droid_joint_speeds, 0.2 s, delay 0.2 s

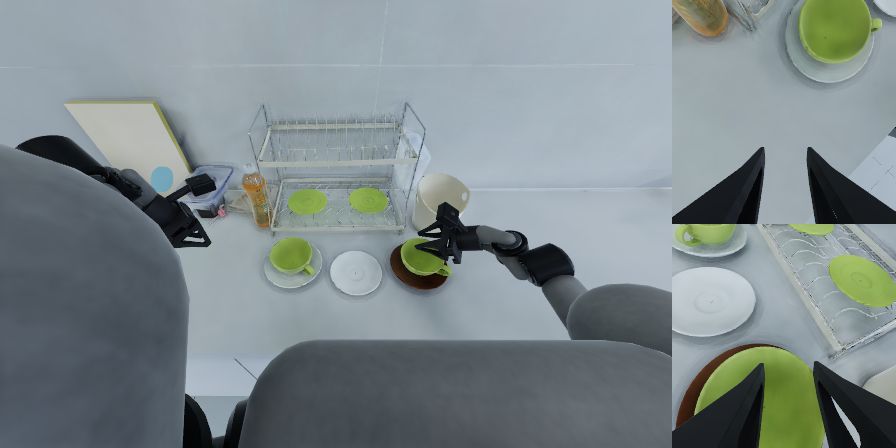R joints 25 46 17 -137 8 18 -62, 460 -156 93, 39 75 -53, 92 -35 19, 38. L joints -65 92 -73 -110 45 31 -44, 400 356 171, 21 -31 -93, -73 -68 7, 34. Torso joints 689. Base. Camera 63 61 564, 70 1 -72, 0 -100 0

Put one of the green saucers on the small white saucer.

[-0.39, 0.05, -0.43, -0.10, -0.44, 0.28, 0.18, 0.55, 0.00, 0.00, 0.00, 0.00, 0.00, 0.00, 0.00, 0.62, 0.000, 0.000, 0.000, 0.00]
